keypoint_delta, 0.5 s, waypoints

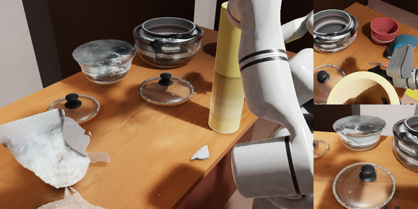R 233 471 997, -72 58 37, 46 0 89, 13. L 268 251 828, 2 76 65, 100 0 -3, 16. Camera 630, 0 55 83, 100 0 0

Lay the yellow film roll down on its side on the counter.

R504498495510511502507512494 L334504471495475524533492510
